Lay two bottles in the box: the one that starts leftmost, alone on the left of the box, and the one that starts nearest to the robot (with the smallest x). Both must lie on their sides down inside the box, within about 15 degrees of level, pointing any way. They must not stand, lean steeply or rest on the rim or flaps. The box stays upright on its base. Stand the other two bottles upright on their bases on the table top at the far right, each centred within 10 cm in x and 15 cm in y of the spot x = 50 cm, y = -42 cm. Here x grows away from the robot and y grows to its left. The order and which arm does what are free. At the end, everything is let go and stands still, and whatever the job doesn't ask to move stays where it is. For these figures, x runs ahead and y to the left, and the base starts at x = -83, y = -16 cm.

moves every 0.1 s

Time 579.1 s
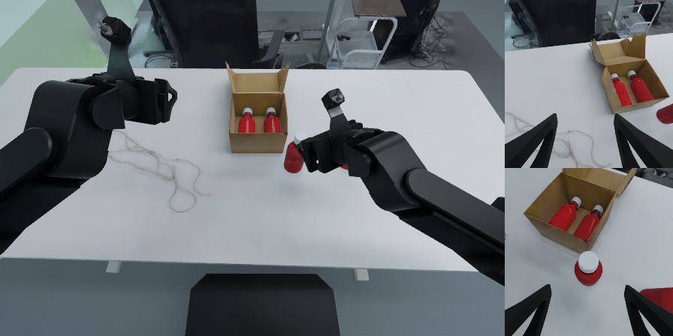C560 R531597328468568566590500543076e612575260 L454570339518558579598499478060e385561261

R496509510
R492518519500501500495
R490526526500502500495
R489527526499501499492
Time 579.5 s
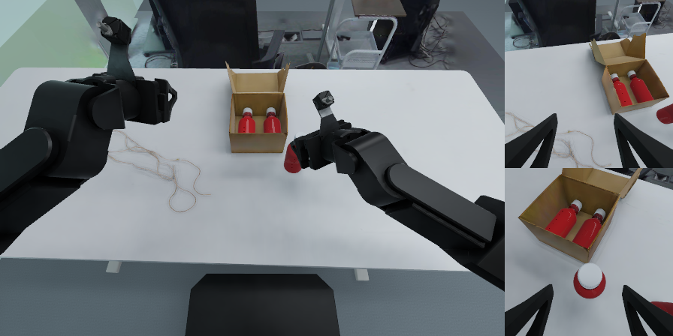C560 R528603334467566567590500543070e608577262 L454570339518558579598499478060e385561261

R493524524
R496515516
R496512508
R494509506
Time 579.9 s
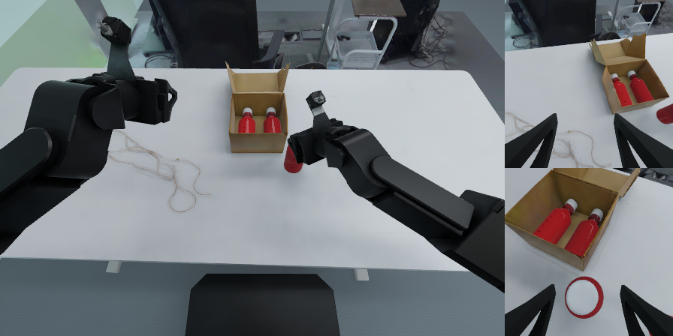C560 R527607339469567568591500542067e605579264 L454570339518558579598499478060e385561261

R495507505499500500460
R496505504499500500460
R497503502499500499460
R497503502499500499467
